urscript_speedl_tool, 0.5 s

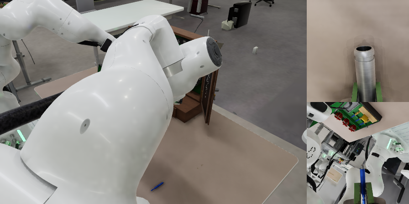R -79 413 678, -63 57 53, -23 51 -83, 5. L -31 703 892, 0 100 0, -99 0 14, 22. Camera 720, 0 58 82, 100 0 0

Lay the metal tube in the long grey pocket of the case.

speedl(in_tool([0.000, 0.000, 0.000, 0.00, 0.00, 0.00]), a=5) # right
rq_move(255) # right
speedl(in_tool([0.045, -0.006, -0.144, 0.14, 0.56, 0.06]), a=5) # left
rq_move(255) # left
